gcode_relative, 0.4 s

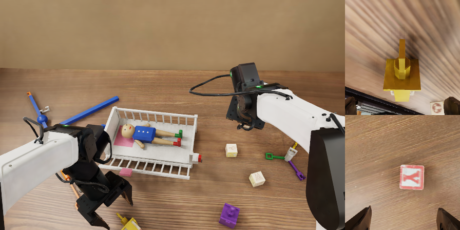R 477 -181 86, 48 -16 -86, -35 -94 -2, 55. L 181 162 69, -30 -36 -88, 78 -62 -1, 68. Camera 7 -5 703, 60 6 -80, 5 -100 -4

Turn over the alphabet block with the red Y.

T1 G91 G1 X0.7 Y-1.4 Z-0.3 A0.2 B0.0 C-0.6 S56.1
T2 G91 G1 X0.0 Y0.0 Z0.0 A0.0 B0.0 C0.0 S68.9
